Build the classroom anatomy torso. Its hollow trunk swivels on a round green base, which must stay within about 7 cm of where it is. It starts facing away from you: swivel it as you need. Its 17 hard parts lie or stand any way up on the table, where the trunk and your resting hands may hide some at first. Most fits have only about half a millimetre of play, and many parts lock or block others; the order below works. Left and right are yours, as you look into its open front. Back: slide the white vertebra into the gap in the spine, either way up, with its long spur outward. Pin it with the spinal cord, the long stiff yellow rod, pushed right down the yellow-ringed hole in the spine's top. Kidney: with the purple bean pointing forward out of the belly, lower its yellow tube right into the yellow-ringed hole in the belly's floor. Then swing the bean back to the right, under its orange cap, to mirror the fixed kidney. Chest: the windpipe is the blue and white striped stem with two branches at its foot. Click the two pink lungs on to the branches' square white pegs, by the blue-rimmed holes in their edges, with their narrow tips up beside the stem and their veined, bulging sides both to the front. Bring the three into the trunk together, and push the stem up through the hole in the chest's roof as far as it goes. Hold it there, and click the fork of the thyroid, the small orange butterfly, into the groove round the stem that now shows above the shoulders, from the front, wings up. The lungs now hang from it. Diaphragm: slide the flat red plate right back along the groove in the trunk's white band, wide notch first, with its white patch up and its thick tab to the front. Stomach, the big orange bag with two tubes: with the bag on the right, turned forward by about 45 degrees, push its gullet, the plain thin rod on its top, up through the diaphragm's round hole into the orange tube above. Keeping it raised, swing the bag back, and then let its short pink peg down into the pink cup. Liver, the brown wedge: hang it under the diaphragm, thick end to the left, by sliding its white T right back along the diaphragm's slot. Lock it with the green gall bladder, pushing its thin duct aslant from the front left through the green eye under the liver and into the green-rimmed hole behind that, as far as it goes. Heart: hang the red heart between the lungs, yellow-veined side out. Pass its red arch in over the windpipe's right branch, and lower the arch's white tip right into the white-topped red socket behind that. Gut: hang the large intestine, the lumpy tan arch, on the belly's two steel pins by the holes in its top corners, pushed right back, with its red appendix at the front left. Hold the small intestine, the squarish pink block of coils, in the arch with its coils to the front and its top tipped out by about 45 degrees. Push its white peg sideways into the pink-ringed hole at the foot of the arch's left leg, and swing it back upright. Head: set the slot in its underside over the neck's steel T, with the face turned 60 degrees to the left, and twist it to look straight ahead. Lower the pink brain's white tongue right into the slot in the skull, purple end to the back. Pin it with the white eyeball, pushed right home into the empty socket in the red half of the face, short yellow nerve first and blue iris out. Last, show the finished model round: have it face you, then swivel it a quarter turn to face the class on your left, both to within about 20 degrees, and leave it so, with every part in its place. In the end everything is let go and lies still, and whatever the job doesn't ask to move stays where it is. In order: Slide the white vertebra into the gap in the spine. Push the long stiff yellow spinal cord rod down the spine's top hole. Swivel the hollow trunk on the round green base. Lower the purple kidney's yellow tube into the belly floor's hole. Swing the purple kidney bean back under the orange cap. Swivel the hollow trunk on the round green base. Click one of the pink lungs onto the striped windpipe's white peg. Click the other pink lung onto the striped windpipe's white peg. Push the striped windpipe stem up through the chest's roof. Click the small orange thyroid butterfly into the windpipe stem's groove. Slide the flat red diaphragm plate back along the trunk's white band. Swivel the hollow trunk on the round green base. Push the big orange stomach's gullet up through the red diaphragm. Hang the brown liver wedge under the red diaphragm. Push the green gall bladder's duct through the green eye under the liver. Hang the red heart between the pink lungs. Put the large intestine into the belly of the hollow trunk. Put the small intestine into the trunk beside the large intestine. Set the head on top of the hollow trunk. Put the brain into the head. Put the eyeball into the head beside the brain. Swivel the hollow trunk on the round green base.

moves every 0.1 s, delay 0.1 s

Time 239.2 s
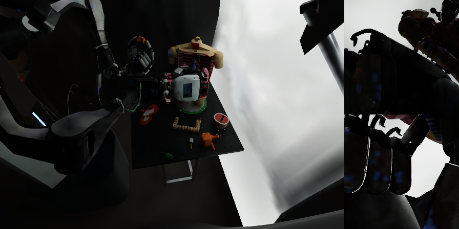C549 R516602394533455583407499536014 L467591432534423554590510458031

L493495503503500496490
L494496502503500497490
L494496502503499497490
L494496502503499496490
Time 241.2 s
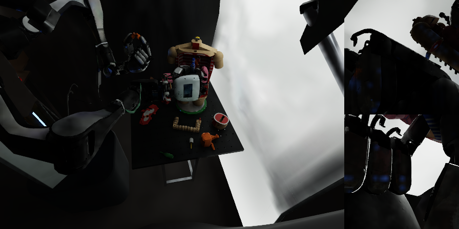C549 R516601394530451581406498534014 L462588433527417549591505459031

R500500507
R500500507
R502500506
R502500505
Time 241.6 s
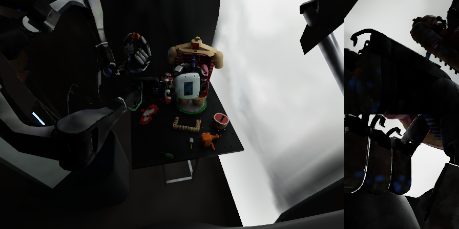C549 R517601397530450581406498534014 L462588433527417549591505459031

R501500506
R501500507
R501500506
R501500503
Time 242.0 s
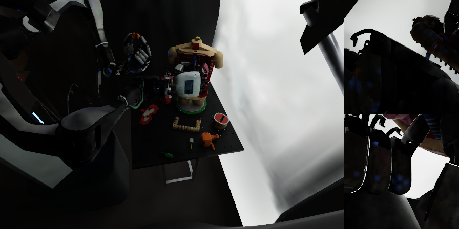C549 R517601400530450581406498534014 L462588433527417549591505459031

hold
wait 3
R500499500
R500497500
R500495500
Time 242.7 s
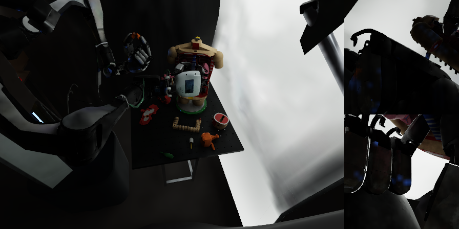C549 R518601400530450581406498534014 L462588433527417549591505459031

R499495500
R499495500
R499495500
R499494501
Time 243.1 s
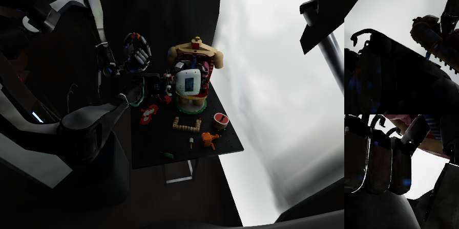C549 R518599400531450581406498534014 L462588433527417549591505459031

R499494501
R499493501
R499492501
R499492501
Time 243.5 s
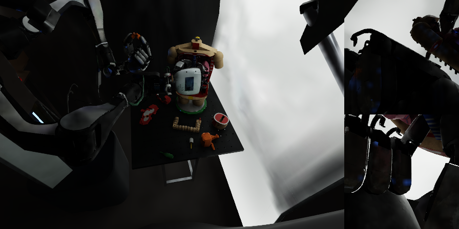C549 R518599400531451582406497535014 L462588433527417549591505459031

R499493501
R499495501
R499498501
R499499501
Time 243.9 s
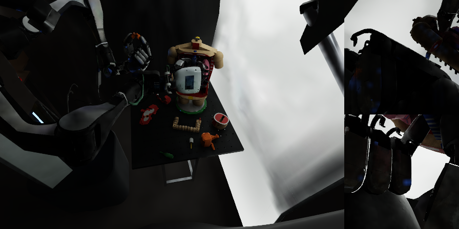C549 R518597400531450581406498534014 L462588433527417549591505459031

R499499501
R499499501
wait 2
R499497500
R499495500
R499494500
R500493500
R499493500
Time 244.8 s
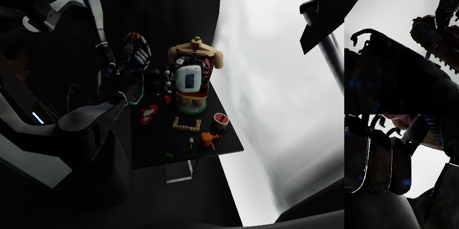C549 R518595400531450581406498534014 L462588433527417549591505459031

R499493500
R500492500
R500490501500499499490
R499491501
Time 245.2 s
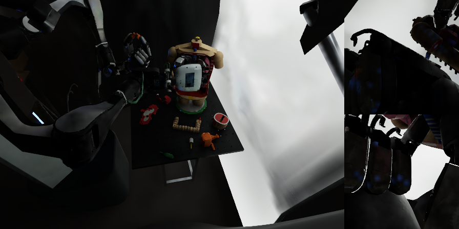C549 R518594400531452582406497534014 L462588433527417549591505459031

R500493501
R500496500
R499496500
R499496501
R499496501
R499497501
R499497501
R499497501
R499497501
R499497501
R500498501
R500498500
R500498500
R500498500
R500498500
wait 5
R500499501505500499490
R500499501510500498490
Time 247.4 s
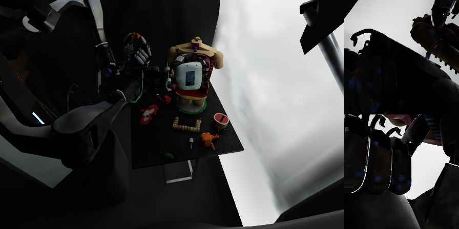C549 R517593400530451582406497533014 L462588433527417549591505459031

R501500499511501497490
R502500498511501496490
R502500498511501496490
R502500499510501496490
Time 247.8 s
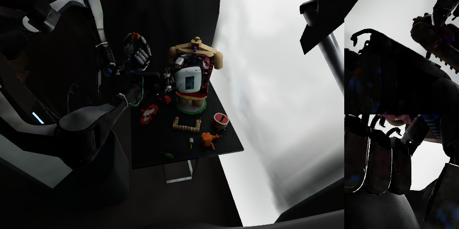C549 R517593400528437573405495532014 L462588433527417549591505459031

R503500499501502499490
R503499498492502501490
R502499498493501501490
R502499498
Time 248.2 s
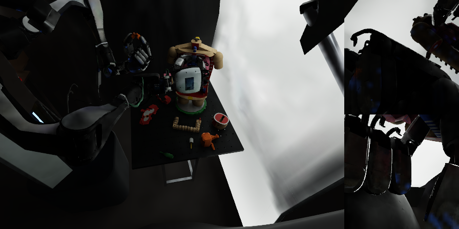C549 R517593400528437572406496533014 L462588433527417549591505459031

R502500499
R502500499
R502499499
R502499499
R502500499
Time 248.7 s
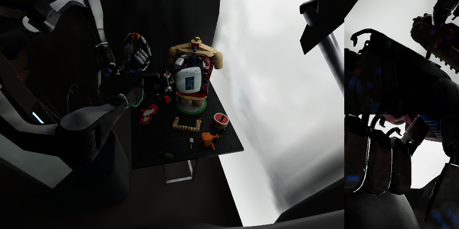C549 R517593400528438573405496532014 L462588433527417549591505459031

R502500499
R502500499
R502500499
hold
R501498500
R501497500
R500497500
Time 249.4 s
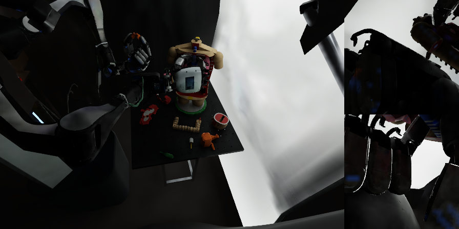C549 R518593400528438574406496533014 L462588433527417549591505459031

R500497500
R500498500
R500498499
R500498499
R500498500
R500498500
R500498500
R500498500
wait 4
L508496506494495499490
L516493512488490498490
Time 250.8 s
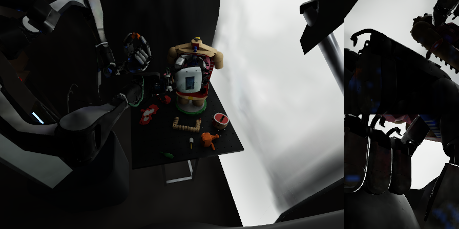C549 R518593400528439574406496533014 L463588433526417550591505460031

L520490514484488497490
L520490514484488498490
L520488515484490497490
L521486516483491497490
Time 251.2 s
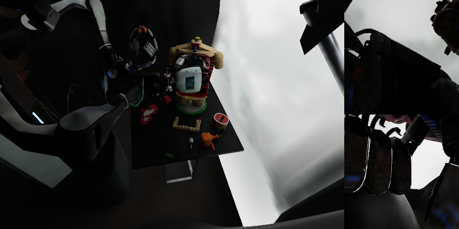C549 R518593400528439574406496533014 L470584440515428568597496475031

L520482515483493495490
L519480513482496494490
L517478510482500493490
L516477507483502492490
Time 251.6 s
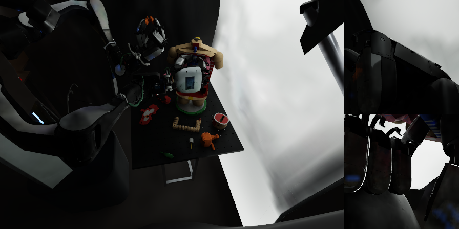C549 R518593400528439574406496533014 L477577446504446584598485485031

L514477504484503491490
L514477502484505490490
L514478500484506490490
L514479499484507491490
